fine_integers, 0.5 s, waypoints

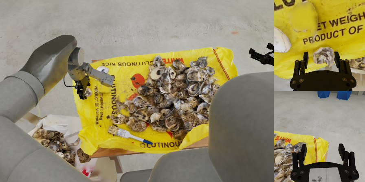R 464 -347 234, 94 21 -28, 23 -97 2, 70. L 485 332 33, 9 0 -100, -97 24 -9, 57. Camera 7 158 782, 51 -5 -86, -10 -99 0
46437,-34712,23426,-24041,-2923,-18013,6980,48508,33207,3274,-18903,24215,-848,5717

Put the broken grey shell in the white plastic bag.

46437,-34712,23425,-24041,-2923,-18013,6980,47431,33369,3232,-18869,24336,-698,348
